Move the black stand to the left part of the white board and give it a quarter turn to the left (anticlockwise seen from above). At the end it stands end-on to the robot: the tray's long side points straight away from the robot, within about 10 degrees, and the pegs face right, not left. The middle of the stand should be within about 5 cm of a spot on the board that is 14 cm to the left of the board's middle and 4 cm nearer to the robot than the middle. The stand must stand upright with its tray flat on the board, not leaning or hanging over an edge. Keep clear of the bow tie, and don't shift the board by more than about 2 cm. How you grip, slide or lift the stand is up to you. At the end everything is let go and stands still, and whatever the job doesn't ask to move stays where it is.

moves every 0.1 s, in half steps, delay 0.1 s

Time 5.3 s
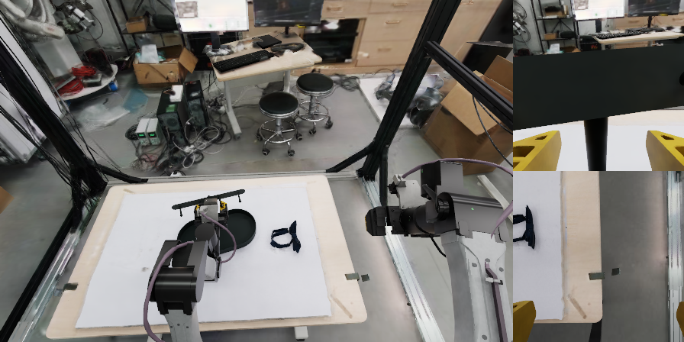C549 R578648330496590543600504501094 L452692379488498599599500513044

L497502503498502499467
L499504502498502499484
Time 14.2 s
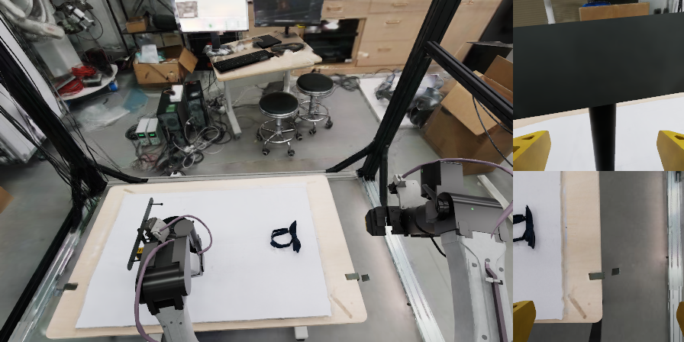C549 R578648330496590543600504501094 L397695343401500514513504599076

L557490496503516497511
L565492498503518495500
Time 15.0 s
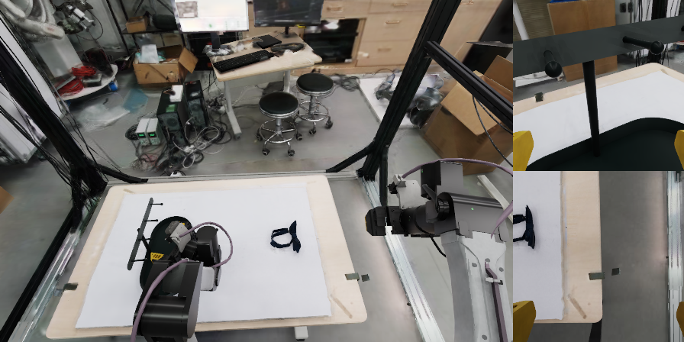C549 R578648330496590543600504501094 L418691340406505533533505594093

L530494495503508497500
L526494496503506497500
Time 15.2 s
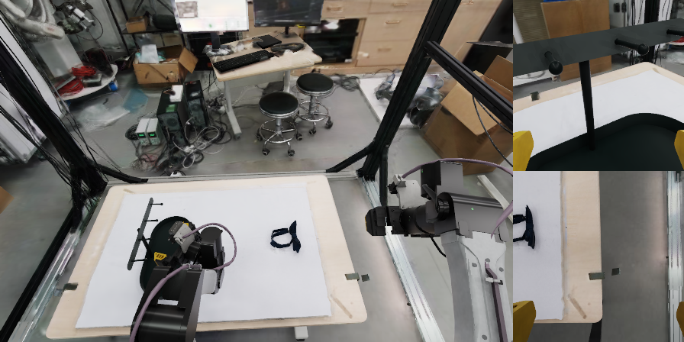C549 R578648330496590543600504501094 L421690340407506536536504593093

L526494496501506498500
L526492496502506499500
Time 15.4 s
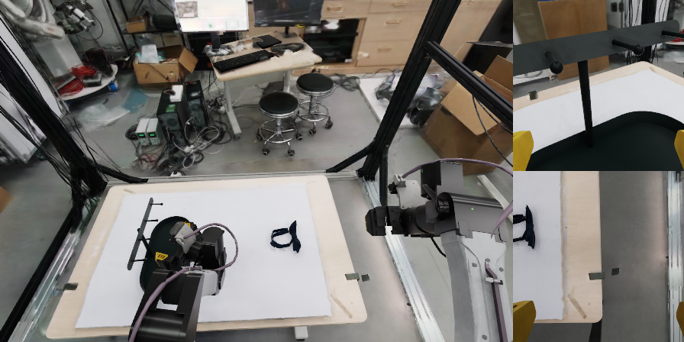C549 R578648330496590543600504501094 L423690340408507538538504592093

L523492498502506499500
L523494498501506498500
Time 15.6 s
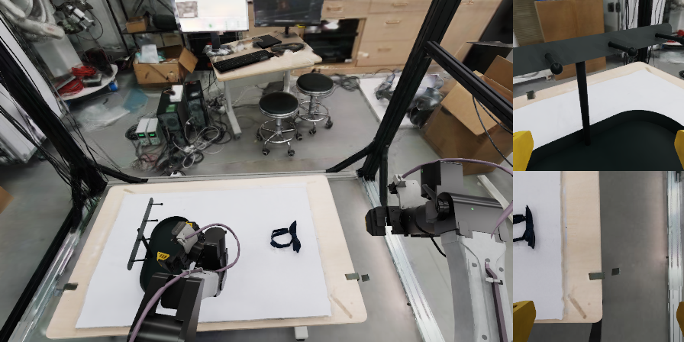C549 R578648330496590543600504501094 L424689340408507539539503592093

L523494498499506498500
L521494497501506498500
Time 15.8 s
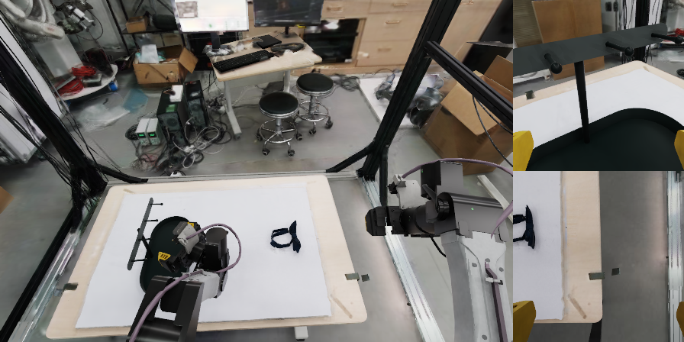C549 R578648330496590543600504501094 L426689339409508540541504591093

L516494500
L512498501
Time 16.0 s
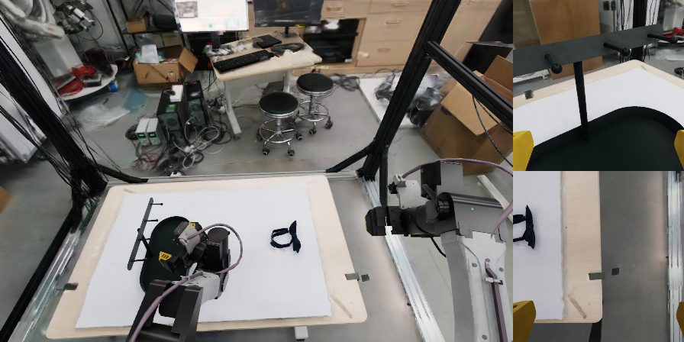C549 R578648330496590543600504501094 L427688339409508542542503591093

L508502500
L508502500
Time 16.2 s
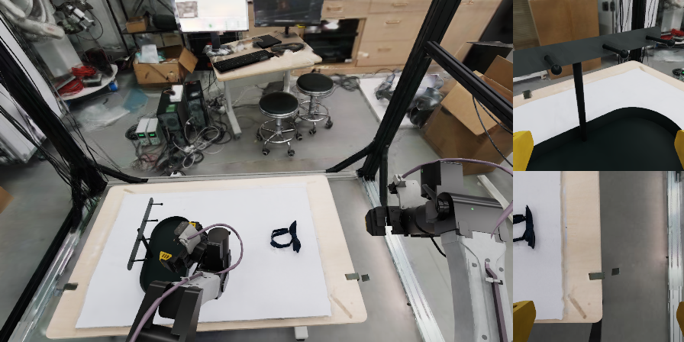C549 R578648330496590543600504501094 L427687339410508542542502591093

L508504500
L506502500
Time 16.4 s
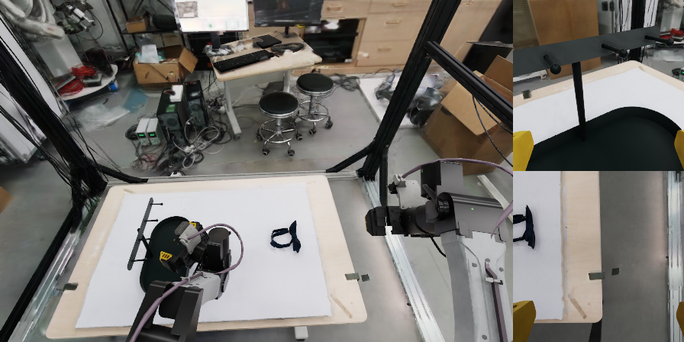C549 R578648330496590543600504501094 L427688339410508542543502590093

hold
hold
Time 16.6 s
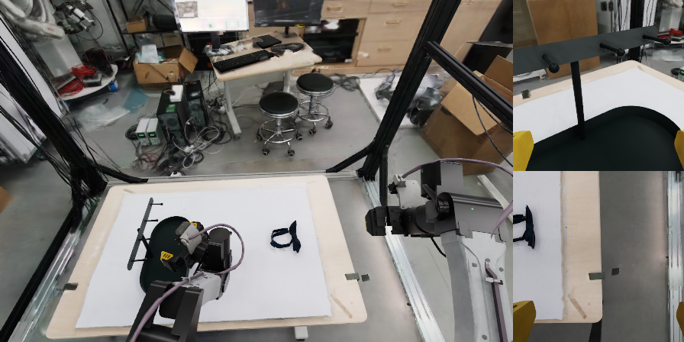C549 R578648330496590543600504501094 L428688339410508543543502590093

hold
hold
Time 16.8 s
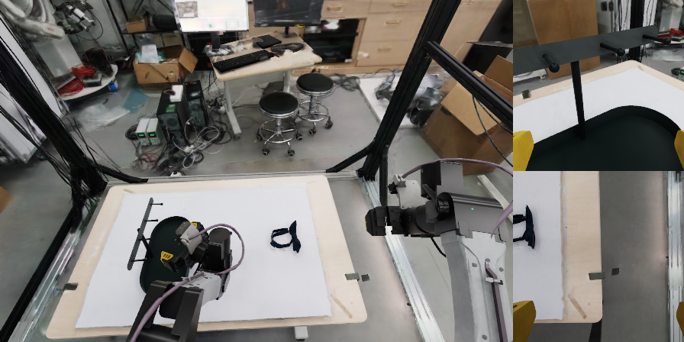C549 R578648330496590543600504501094 L428688339410508543543502590093

hold
hold
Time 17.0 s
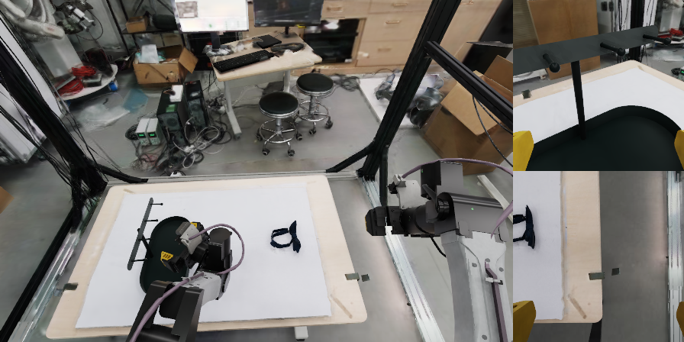C549 R578648330496590543600504501094 L428688339410508543543502590093

hold
hold
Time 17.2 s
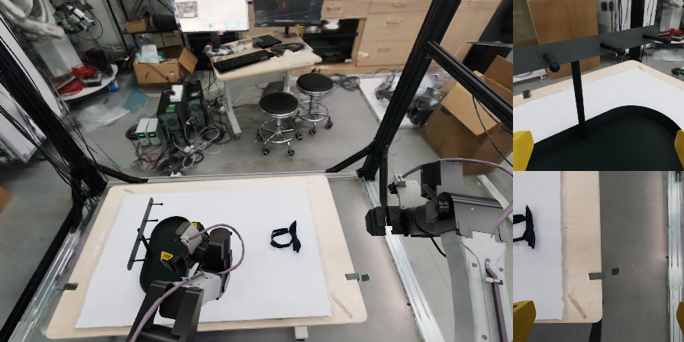C549 R578648330496590543600504501094 L428688339410508543543502590093

hold
hold
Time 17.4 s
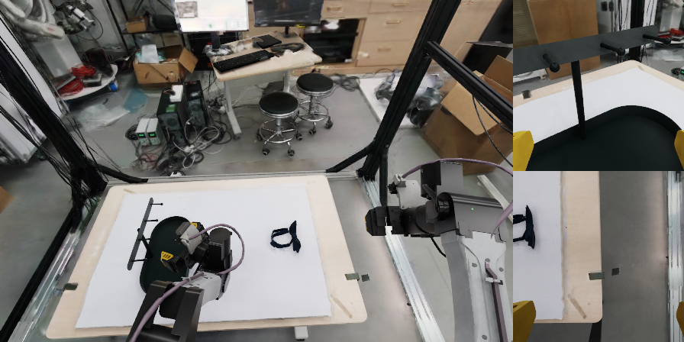C549 R578648330496590543600504501094 L428688339410508543543502590093

hold
hold
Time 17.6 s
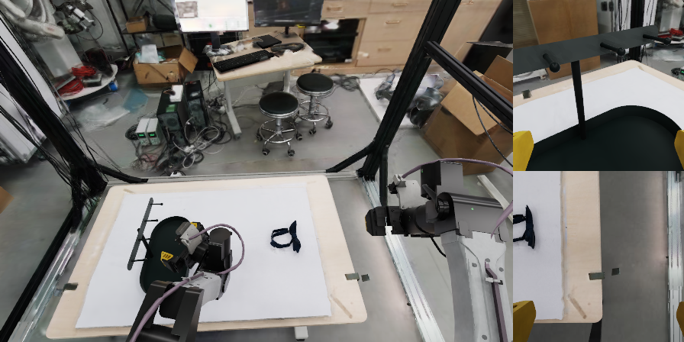C549 R578648330496590543600504501094 L428688339410508543543502590093

hold
hold
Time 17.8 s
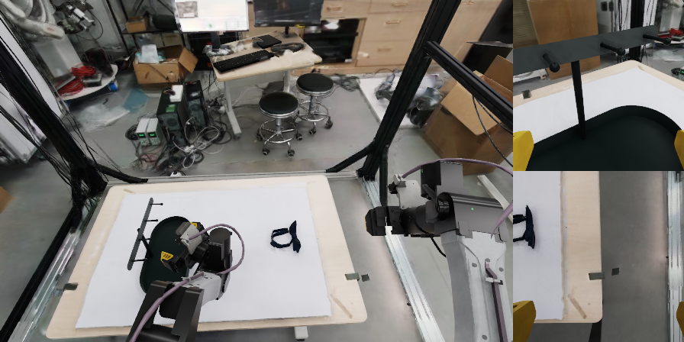C549 R578648330496590543600504501094 L428688339410508543543502590093

done
